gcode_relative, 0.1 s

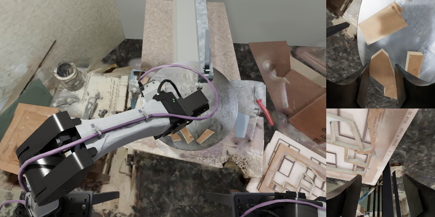R -39 -600 -251, 0 -3 -100, -97 23 -1, 70. L 241 0 25, 35 19 -91, 49 -87 1, 42. Camera 55 1 738, 32 0 -95, 1 -100 0

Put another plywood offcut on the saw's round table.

T1 G91 G1 X0.0 Y0.0 Z0.0 A0.0 B0.0 C0.0 S70.5
T2 G91 G1 X0.1 Y-0.2 Z-2.5 A0.0 B0.0 C0.0 S23.9
